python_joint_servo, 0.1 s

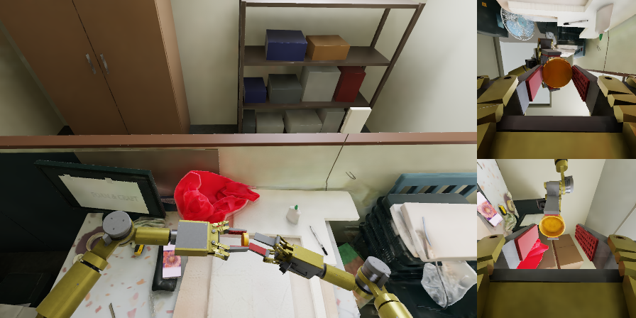R joints -95 103 -85 70 94 -80 -24, 372 -51 304, 29 94 19, 2 -21 98, 59. L joints -88 -96 111 -92 -69 66 -99, 377 -15 304, 8 -97 -21, 100 8 -1, 45. Torso joints 375. Base. Camera 67 4 982, 70 0 -72, 2 -100 2
right.servo_j([-1.665, 1.792, -1.476, 1.219, 1.640, -1.403, -0.427])
right.gripper.move(0.059)
left.servo_j([-1.529, -1.684, 1.941, -1.610, -1.196, 1.150, -1.726])
left.gripper.move(0.045)
torso.move(0.375)
base.move(0.000, 0.000, 0.000)

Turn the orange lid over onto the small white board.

right.servo_j([-1.664, 1.794, -1.488, 1.215, 1.638, -1.384, -0.427])
right.gripper.move(0.060)
left.servo_j([-1.531, -1.687, 1.940, -1.610, -1.195, 1.151, -1.726])
left.gripper.move(0.040)
